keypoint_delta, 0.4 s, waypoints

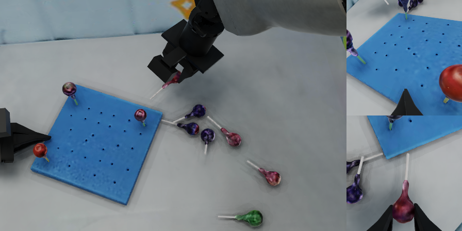R 7 696 445, -33 94 -9, -72 -19 66, 24. L -250 743 327, 88 43 22, 17 14 -97, 0. Camera 770, 0 89 45, 100 0 0

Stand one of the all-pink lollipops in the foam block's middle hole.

R443483489511505547517505506 L499501501498503498498504498
